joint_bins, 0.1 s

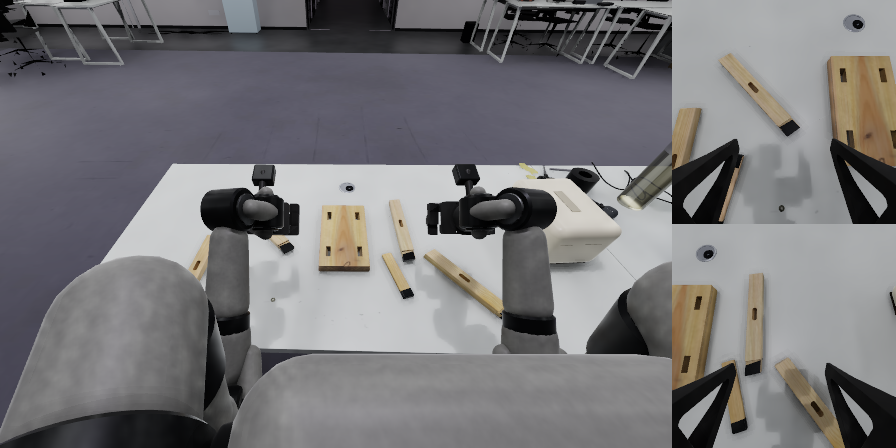R joints 10 9 5 -142 28 89 19, 506 -203 157, 65 1 -76, 1 -100 0, 89. L joints 11 8 5 -142 26 90 19, 505 205 154, 64 1 -77, 1 -100 0, 89. Torso joints 635. Base. Camera 63 61 608, 69 0 -72, 0 -100 0

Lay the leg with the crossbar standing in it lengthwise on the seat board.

128 128 128 128 128 128 128 252 128 128 128 128 128 128 128 253 128 132 128 128
